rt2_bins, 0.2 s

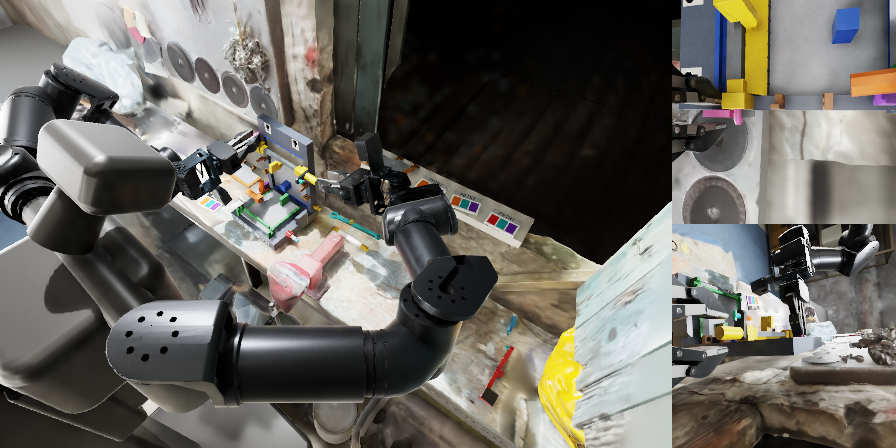R 485 -31 216, -3 94 -34, 99 0 -10, 31. L 474 230 221, 100 -1 6, 1 100 0, 20. Camera 12 -461 824, 48 41 -77, 65 -76 0

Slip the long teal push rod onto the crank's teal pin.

0 128 128 128 128 128 128 179 104 128 127 128 127 128 206
